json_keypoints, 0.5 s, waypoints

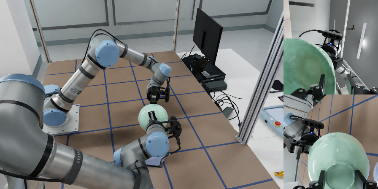R 514 14 222, 19 85 -50, 13 -53 -84, 53. L 536 111 249, -23 -93 28, 8 27 96, 38. Camera 315 -687 915, 16 79 -59, 98 -20 0
{"right": {"points": [490.8, -87.4, 281.7, 508.8, 33.1, 252.3, 518.4, -5.1, 191.3]}, "left": {"points": [563.3, 223.4, 215.1, 538.1, 119.2, 276.5, 533.6, 103.7, 220.6]}}

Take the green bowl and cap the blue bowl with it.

{"right": {"points": [489.7, -75.7, 292.5, 509.2, 23.2, 225.3, 512.3, 0.8, 201.4]}, "left": {"points": [573.2, 263.3, 201.1, 548.2, 159.1, 262.3, 543.6, 143.6, 206.9]}}
